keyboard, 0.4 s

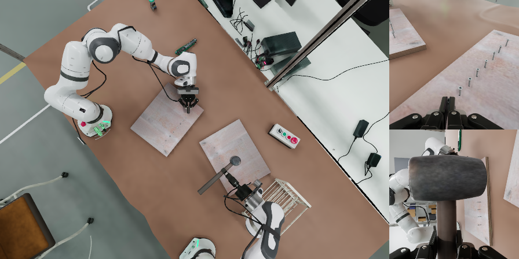R 151 1104 -95, -64 26 72, 19 97 -18, 27. L -39 1314 262, -2 54 -84, -100 -1 2, 5. Camera 1357, 0 99 11, 100 0 0

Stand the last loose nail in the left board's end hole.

R> x27 L> a1 f1 s1 x5
